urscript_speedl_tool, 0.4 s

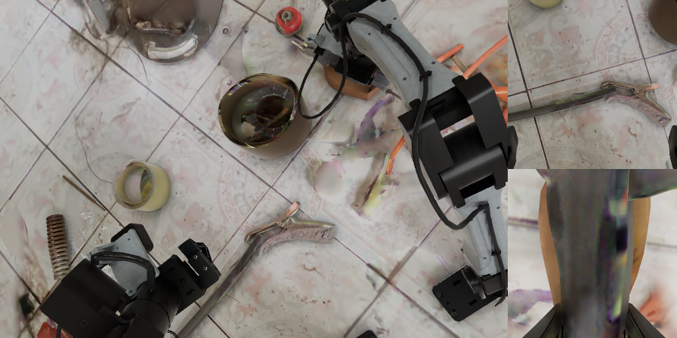R -57 786 342, -8 100 5, 51 0 86, 38. L -329 558 -34, -25 90 37, 82 0 57, 98. Camera 868, -34 92 19, 94 34 0

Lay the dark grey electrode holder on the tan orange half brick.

speedl(in_tool([0.000, -0.001, 0.020, 0.00, 0.00, 0.00]), a=5) # right
rq_move(255) # right
speedl(in_tool([0.000, 0.000, 0.000, 0.00, 0.00, 0.00]), a=5) # left
rq_move(0) # left
